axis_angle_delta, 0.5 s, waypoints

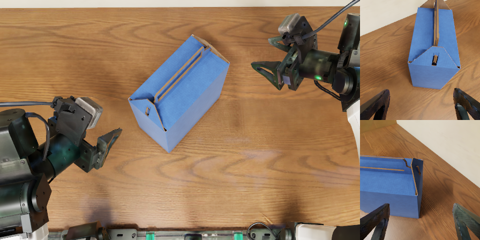R 396 -149 312, 50 72 -48, 82 -57 -1, 69. L 239 190 310, 67 -50 -56, -59 -81 2, 69. Camera 53 36 883, 32 0 -95, 0 -100 0

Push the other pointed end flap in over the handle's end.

right rotation: 0.86 0.48 -0.14 0.1; gripper: 7.0
left position: -0.5 -0.2 0.5; rotation: -0.07 -0.84 -0.53 1.6; gripper: 7.0
